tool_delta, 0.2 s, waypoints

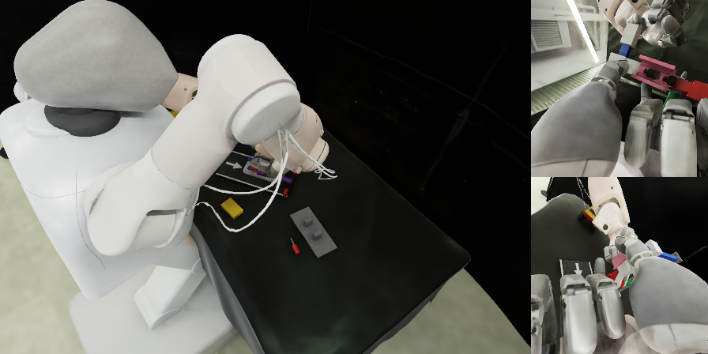R -42 693 665, -78 10 62, -4 -99 12, 31, tips -46 -77 199, -43 -115 198, -22 -78 97, -3 -80 91, 16 -85 80. L -27 709 750, 28 -41 -87, 81 58 -1, 34, tips -45 76 196, -43 118 197, -25 78 97, -3 80 93, 15 86 83. Camera 950, -1 79 61, 100 1 0

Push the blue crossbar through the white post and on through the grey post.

R486500501500497498503t499500500i500500500 L502500502501501500502t501501500i500500500m500500500
